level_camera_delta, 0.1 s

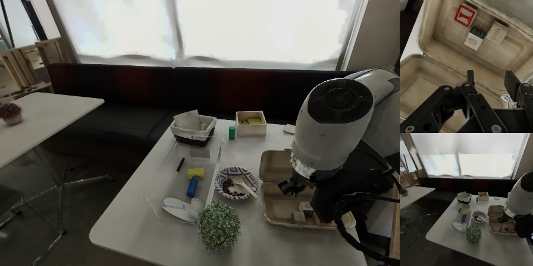R 233 442 367, 19 91 36, -91 30 -27, 43. Camera 589, -4 56 83, 100 8 0

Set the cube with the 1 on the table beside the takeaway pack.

R504527488486533521502
